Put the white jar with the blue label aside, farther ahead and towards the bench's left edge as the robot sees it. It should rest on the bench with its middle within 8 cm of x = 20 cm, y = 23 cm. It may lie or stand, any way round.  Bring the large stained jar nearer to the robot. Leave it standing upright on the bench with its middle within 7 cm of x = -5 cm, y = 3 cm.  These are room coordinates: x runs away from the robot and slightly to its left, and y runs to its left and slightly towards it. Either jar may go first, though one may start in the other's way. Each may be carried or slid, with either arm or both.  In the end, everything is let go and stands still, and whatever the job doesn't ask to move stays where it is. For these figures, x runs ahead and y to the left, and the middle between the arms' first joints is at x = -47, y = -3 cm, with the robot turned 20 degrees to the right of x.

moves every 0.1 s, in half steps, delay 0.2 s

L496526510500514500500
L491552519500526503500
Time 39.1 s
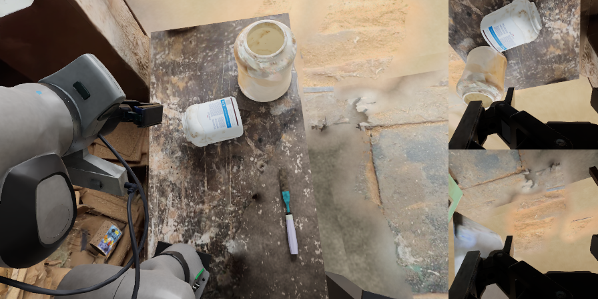C574 R615612261511588546403500523088e570571118 L438612301507587548402497519088e423572150

L484590535502546504500
L484618547502558504500
L481636556500568506500
L481642559499572507500
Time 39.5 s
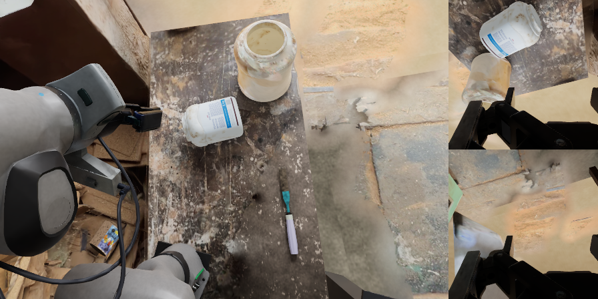C574 R615612261511588546403500523088e570571118 L436620303513587547406496533088e420570153

L480642560500572508500
L477640563500572511500
L474640563502572513500
L472638566501572514500
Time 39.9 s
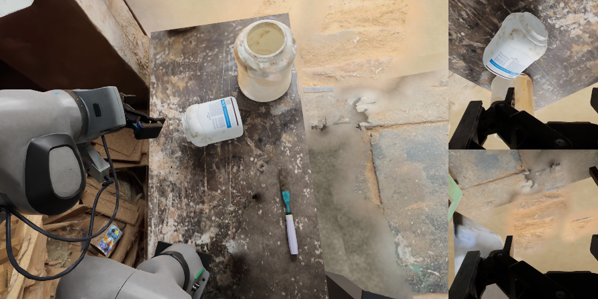C574 R615612261511588546403500523088e570571118 L433638309526587541421495561088e409563165

L466634569502570515500
L465630571502568515500
L471604563502556513500
L477580555502544510500
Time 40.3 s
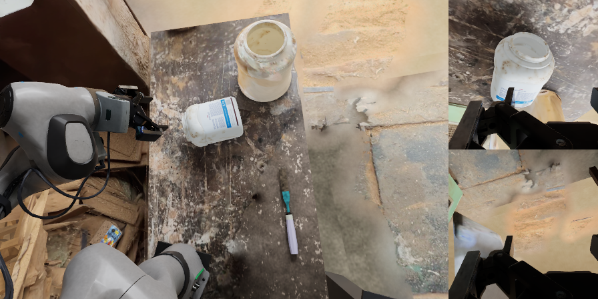C574 R615612261511588546403500523088e570571118 L430663316538588528454492588088e397556191

L485542540502526507500
L490516526503514506500
L494500516503506503500
L495496509
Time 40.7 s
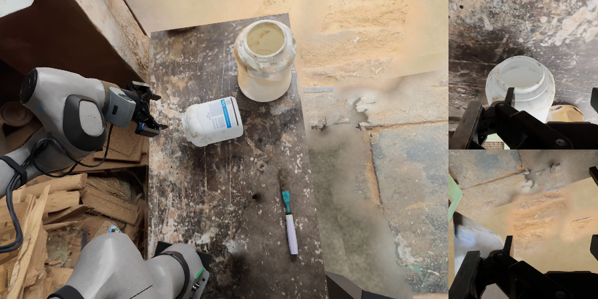C574 R615612261511588546403500523088e570571118 L427676322539590519475491596088e394554211

L497496506
L497498506
L497498506
L497498503
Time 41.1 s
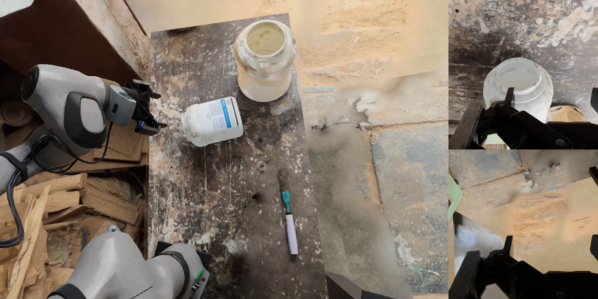C574 R615612261511588546403500523088e570571118 L427676323539590519477490597088e394554212

hold
hold
hold
hold
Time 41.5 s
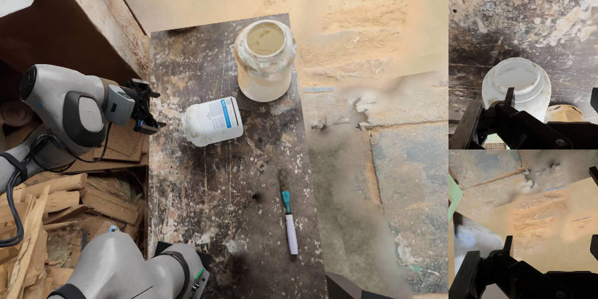C574 R615612261511588546403500523088e570571118 L426676324539590519477489597088e394554213

L513524498
L522548496
L537580501
L547602505
L546594507
L538576505
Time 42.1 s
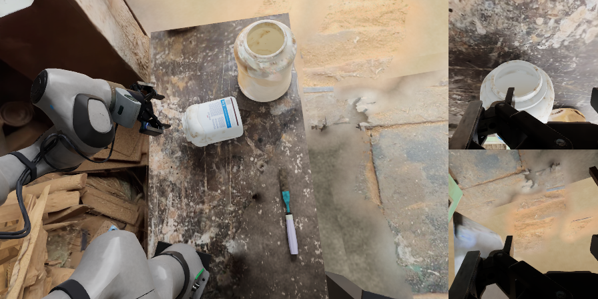C574 R615612261511588546403500523088e570571118 L429682324540590519477489597088e394555218

L527552506
L519538503
L511522502
L509512502
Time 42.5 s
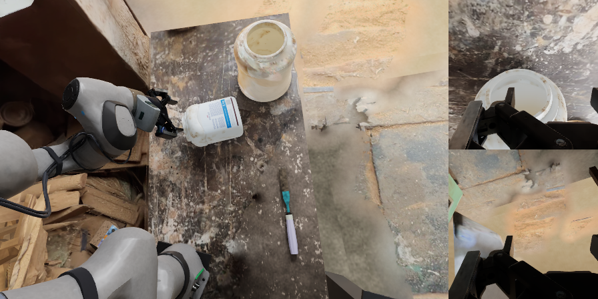C574 R615612261511588546403500523088e570571118 L434694325538590519478489597088e394557230

L509506502
L509504502
L510504501501498496460
L511504500501498496460
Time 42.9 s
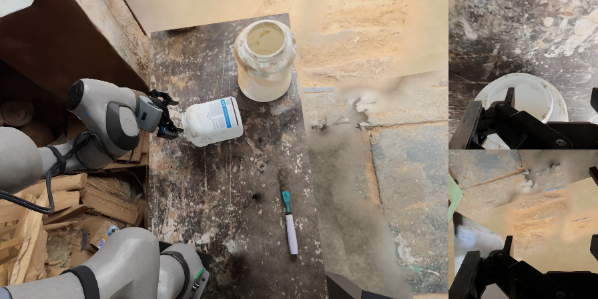C574 R615612261511588546403500523088e570571118 L434695326538591519477489597088e394558232

L511504500501498496460
L513504498500498494460
L511504497498498496460
L510502498498498496460
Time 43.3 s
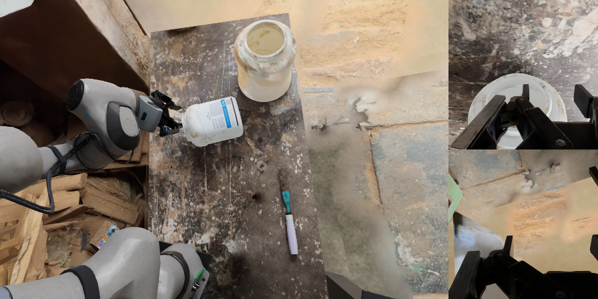C574 R615612261511588546403500523088e570571118 L434696326538591519477489597052e394558232

L507502498500498497463
L504500498501500499478
L501500499500500500492
L499500499500500500493
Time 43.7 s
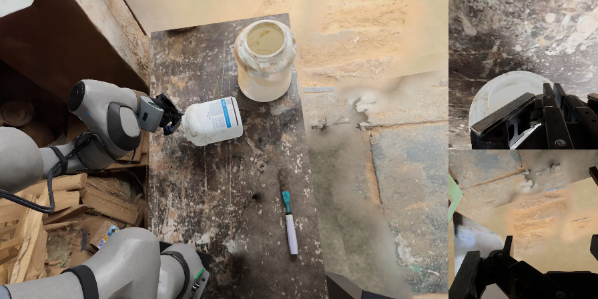C574 R615612261511588546403500523088e570571118 L435696326539590519476490597007e393559233

L497498500501500501493
hold
hold
hold
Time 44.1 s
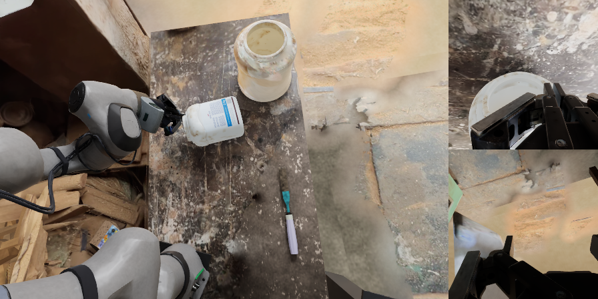C574 R615612261511588546403500523088e570571118 L436696326540590519476490597007e393559233

hold
L496492499
L496484499
L499468499
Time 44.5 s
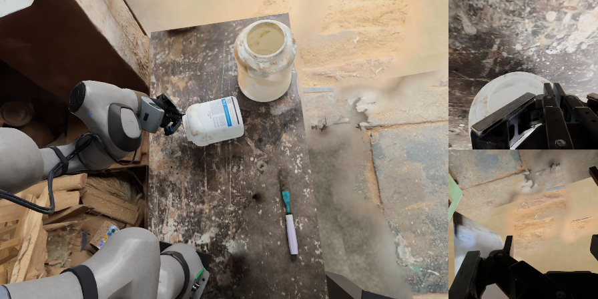C574 R615612261511588546403500523088e570571118 L436696326539590520476489597007e393559232

L500454497
L501446493
L500444489493502502493
L497462486492502503493
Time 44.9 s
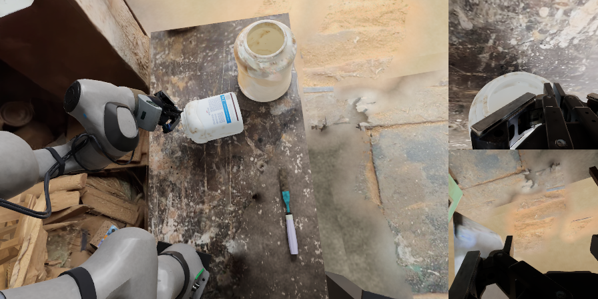C574 R615612261511588546403500523088e570571118 L435693327539589522475487596007e392558230

L495482485492502503493
L497498486493504505493
L499504486492504506493
L501506484492504506493
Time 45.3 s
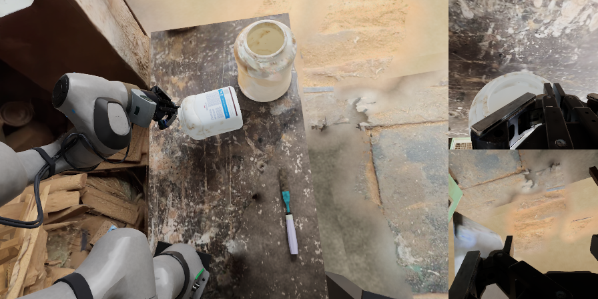C574 R615612261511588546403500523088e570571118 L435685327541588523474487596007e393556223

L501506484492504506493
L497504489493502505493
L495502493496500504493
L496500499
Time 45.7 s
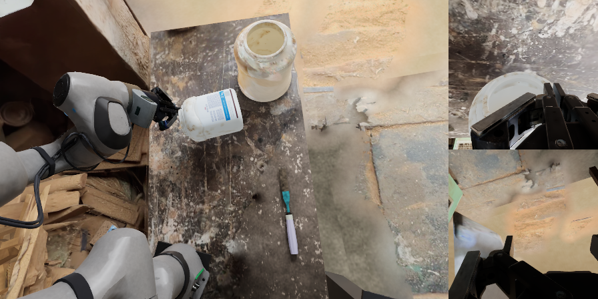C574 R615612261511588546403500523088e570571118 L436685326540589521476488596007e394556223

hold
hold
hold
L503498503
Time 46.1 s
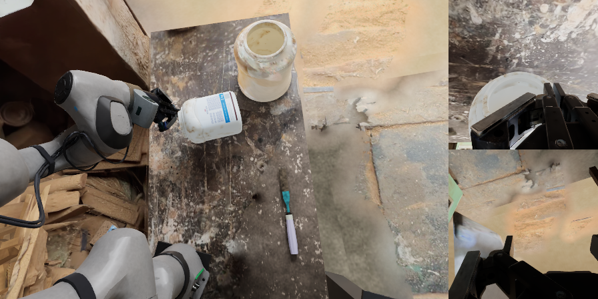C574 R615612261511588546403500523088e570571118 L435686325538591519477489597007e396555224

L503498503
L503498503
L503498503
L503498503
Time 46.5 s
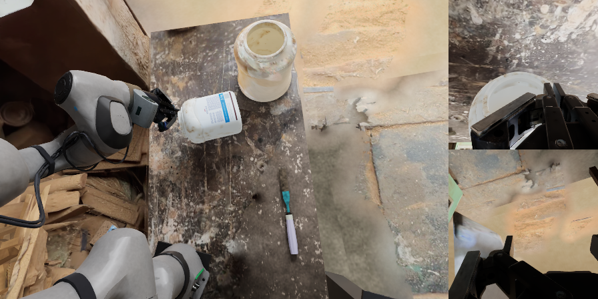C574 R615612261511588546403500523088e570571118 L435686325538591519476489596007e396555224

L503498503
L485496525501496499493
L468496544501490499493
L437498575500482497493
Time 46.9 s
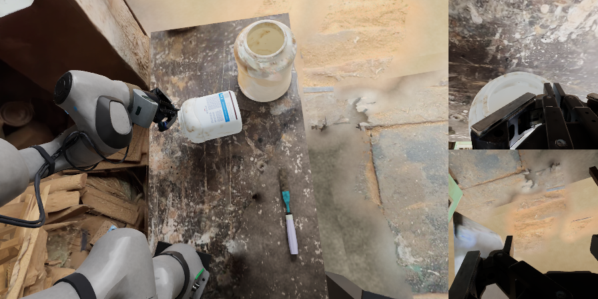C574 R615612261511588546403500523088e570571118 L435686326538590520475490596007e396555224

L416500597499474499493
L395502605499470499493
L388504606499468499493
L385516590500470497493
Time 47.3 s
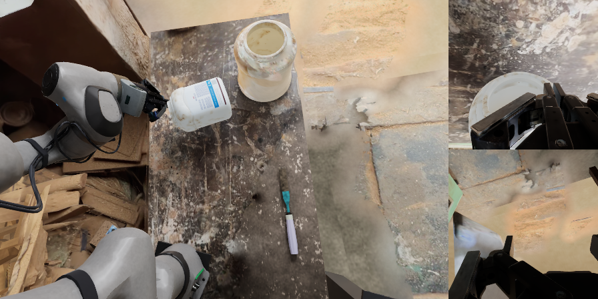C574 R615612261511588546403500523088e570571118 L424685335536590524466489593007e395556228

L384532576498474496493
L416554553500482494493
L446570538500490494493
L481566526
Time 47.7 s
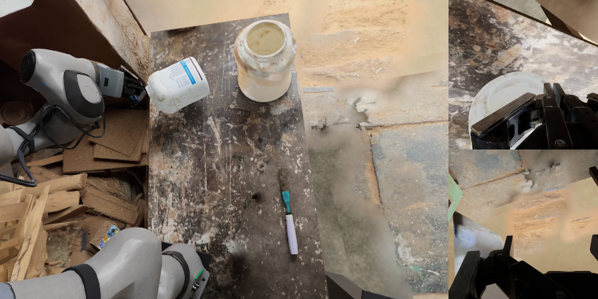C574 R615612261511588546403500523088e570571118 L406686347531591529452489587007e392560234

L498556523
L502534524
L499518521504498504493
L495506520505498507493
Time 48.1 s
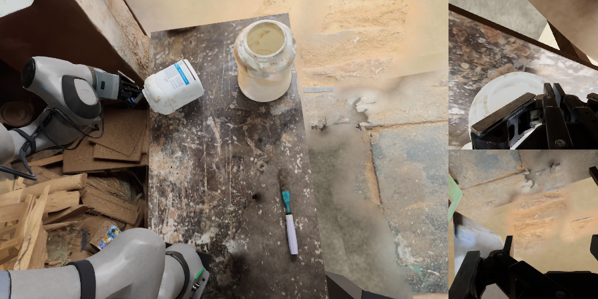C574 R615612261511588546403500523088e570571118 L401694349534590528449492586007e385566238

L492504517503500508493
L492504514503500508493
L491504513503500508493
L493504510503500506493
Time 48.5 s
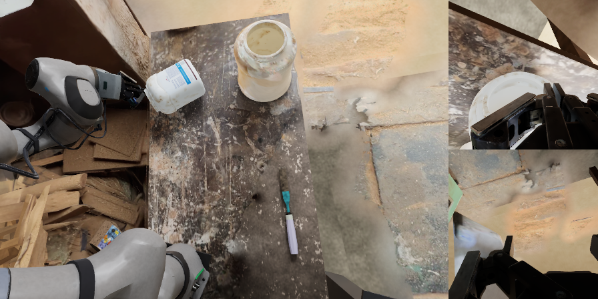C574 R615612261511588546403500523088e570571118 L402696350534589529449492585007e384567239

L496502507
L499502504
hold
hold
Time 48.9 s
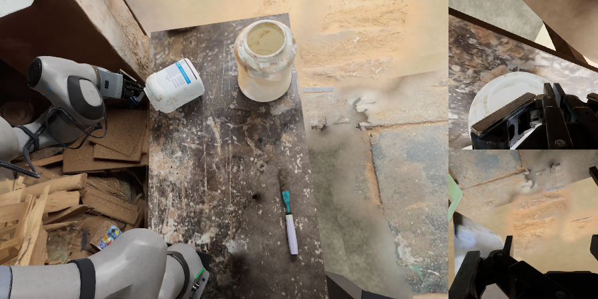C574 R615612261511588546403500523088e570571118 L401696351532590530449490585007e385568240

hold
hold
L500502500500500500533
L500502500500500500533
L500502500500500500533
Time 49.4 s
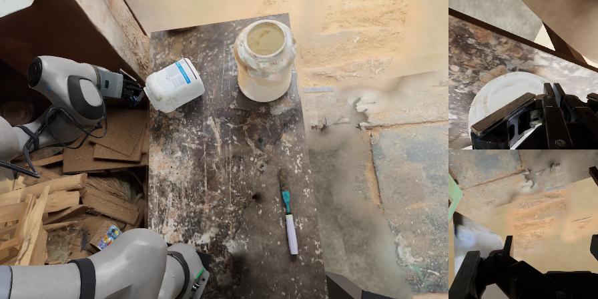C574 R615612261511588546403500523088e570571118 L401696351531590530449489585007e385568240

L501502499499500499521
L503500500500500497509
hold
hold
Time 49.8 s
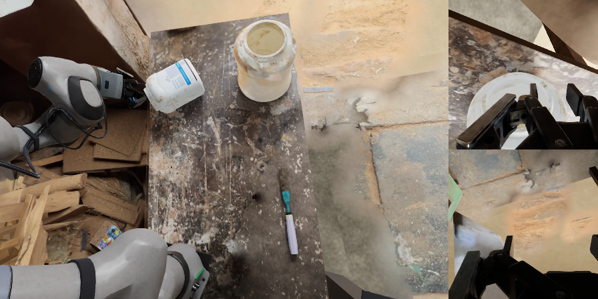C574 R615612261511588546403500523088e570571118 L401696351531590530449489585040e384568240

hold
hold
hold
hold
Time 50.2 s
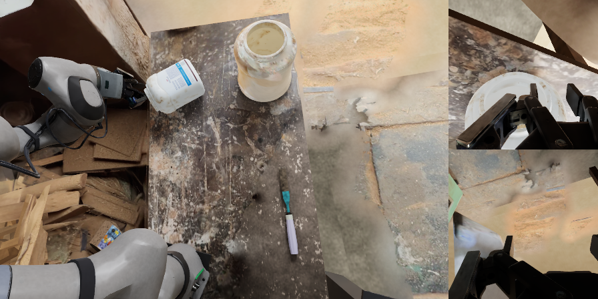C574 R615612261511588546403500523088e570571118 L401696351532590530449490585040e384568240

hold
L491470489
L481442480
L477396468499498501500
L474362457496498504500
L507346463492494512512
L543350471488490519512
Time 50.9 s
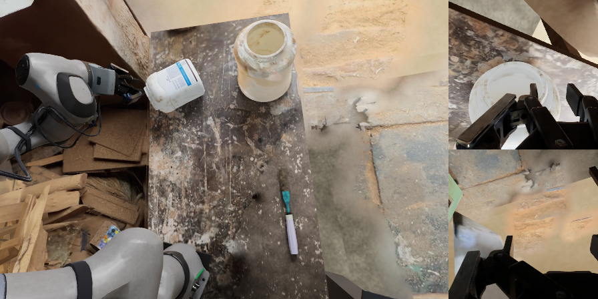C574 R615612261511588546403500523088e570571118 L399687352534588533448489584040e384566234

L587378482483486525519
L616406490477482528509
L630438495474478531514
L632460502474476531507
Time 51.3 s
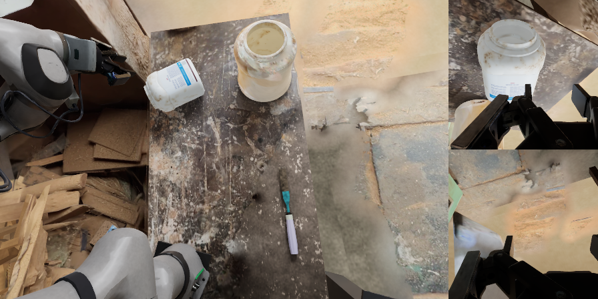C574 R615612261511588546403500523088e570571118 L406659354530589535445487582055e397555224

L629480510476476529512
L628488520477476528506
L629496529478476526511
L630500533480474528505
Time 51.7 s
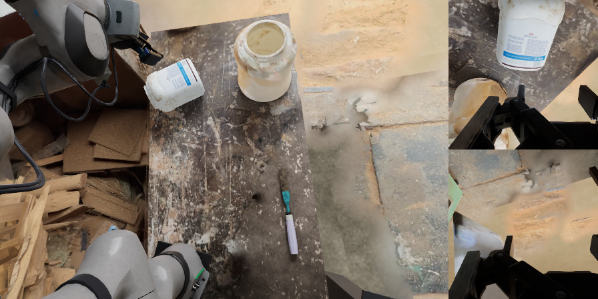C574 R615612261511588546403500523088e570571118 L430647357517594530438487577069e418548226

L636508538481474529509
L645516544483476528500
L649526548483476528507
L649532550484476529500
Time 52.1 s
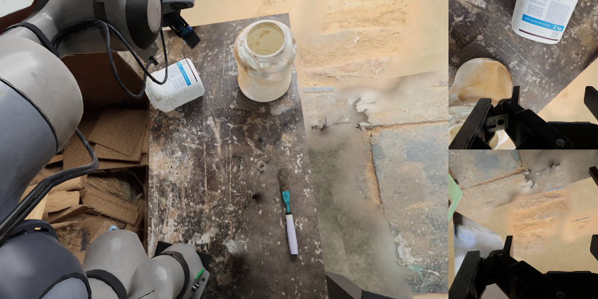C574 R615612261511588546403500523088e570571118 L450642362507596526432486572077e434547230

L638538551484476529506
L625542550484478526500
L602544545487480523505
L587542542488484519500
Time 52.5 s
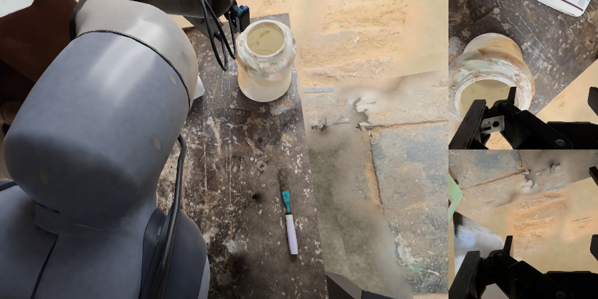C574 R615612261511588546403500523088e570571118 L478641368494598520426483565085e459554239

L552540529489488515500
L523536516492492509500
L503534508492494506500
L496532499493496502500
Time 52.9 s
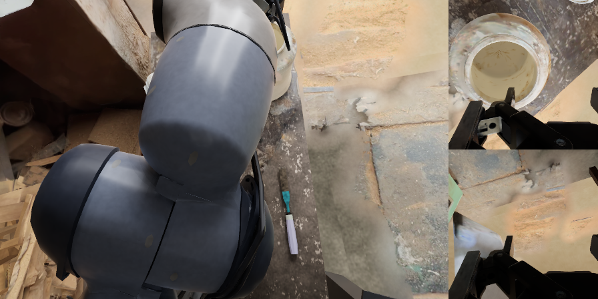C574 R615612261511588546403500523088e570571118 L492642374485598516424478561088e471564247

L495532493492496500500
L500534492492496500500
L501532493493498502500
L501524499
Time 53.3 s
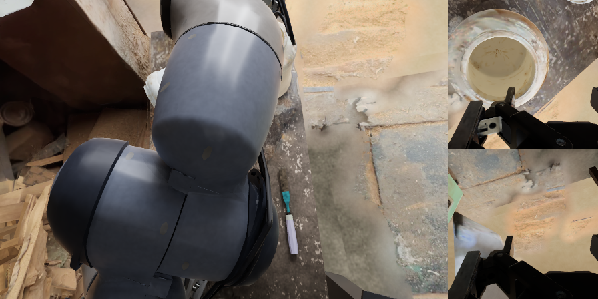C574 R615612261511588546403500523088e570571118 L491643375484598515423479560088e473566248

L501514501
hold
L499496501
L497492500
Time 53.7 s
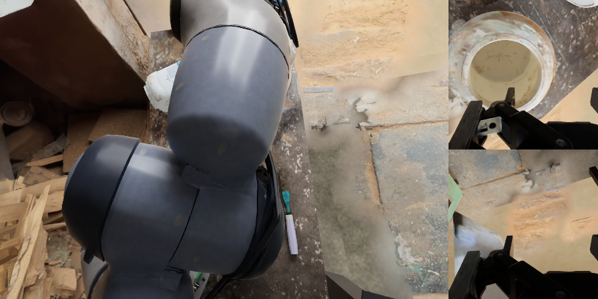C574 R615612261511588546403500523088e570571118 L492647374483598512422479559088e475568250

L496494499
L497496497
L497498497
L498498496
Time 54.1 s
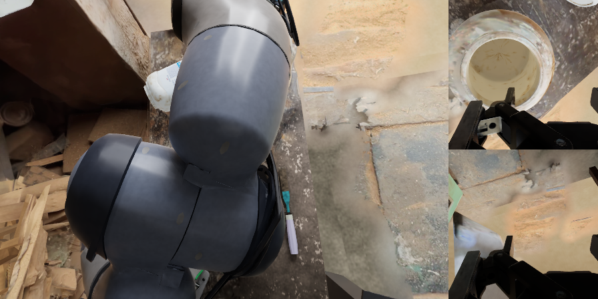C574 R615612261511588546403500523088e570571118 L492647375483598512422479560088e475568250

L500498497
L501498496
L501498496
L495526490
L491554486
L488572489
L491580498
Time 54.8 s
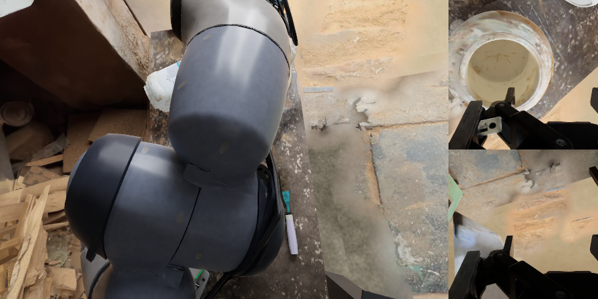C574 R615612261511588546403500523088e570571118 L491648374483598512423479560088e475568250

L496570502
L498558509
L500540511
L501526514
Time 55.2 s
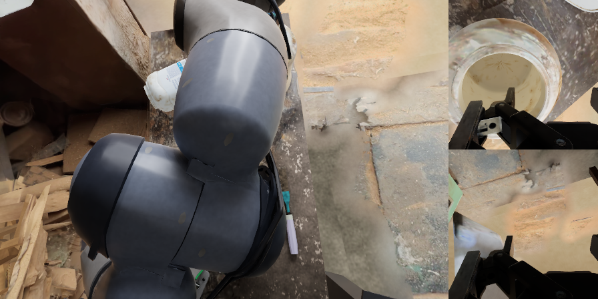C574 R615612261511588546403500523088e570571118 L489657372483598510422480560088e475568250

L502518513506502500460
L502514513506502500460
L503514511506500500460
L502514510506500500460
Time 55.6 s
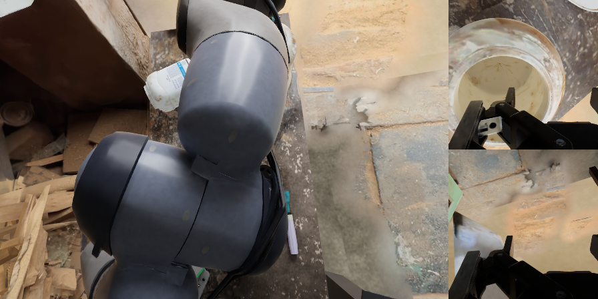C574 R615612261511588546403500523088e570571118 L489659372483598510422480560079e476569250

L502512507503500500460
L500510506503500500460
L499504504501500501464
L499500504501500501480
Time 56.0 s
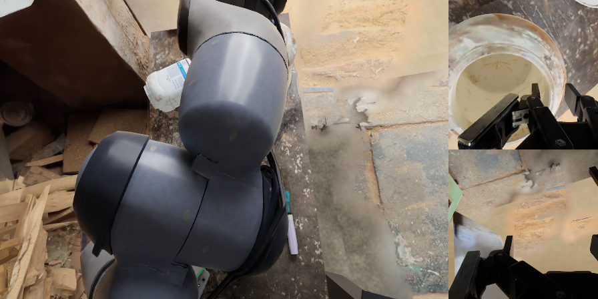C574 R615612261511588546403500523088e570571118 L489661373484598512423479560028e476569250

L499498501500500500493
L499498501500500500495
L499498501500500500495
L499498501500500500495
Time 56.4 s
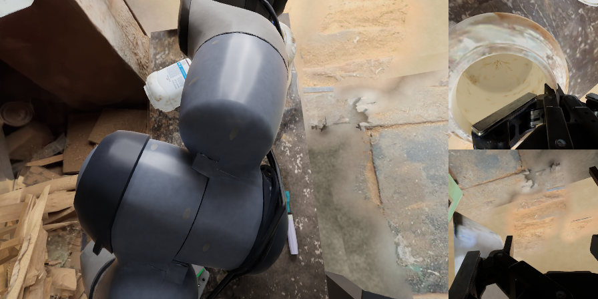C574 R615612261511588546403500523088e570571118 L489661374484598513423479560005e476569251

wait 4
L499494501
L499488501
L500478500
L501466499
L504454498
L504446496
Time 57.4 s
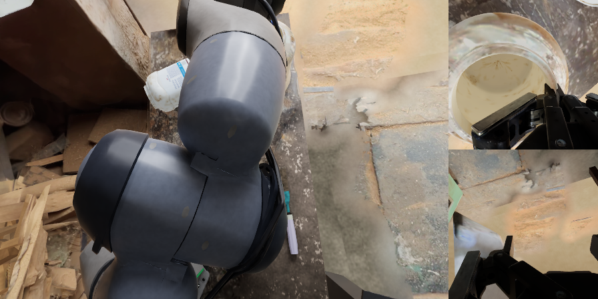C574 R615612261511588546403500523088e570571118 L489661374484598513422479560005e475569251

L502452491
L499460486
L498470485
L499476483
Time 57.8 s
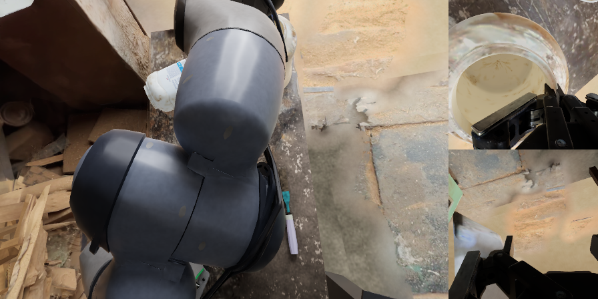C574 R615612261511588546403500523088e570571118 L489658376484598514423479560005e475569251

L499478483
L499478483
L499480486
L501484490
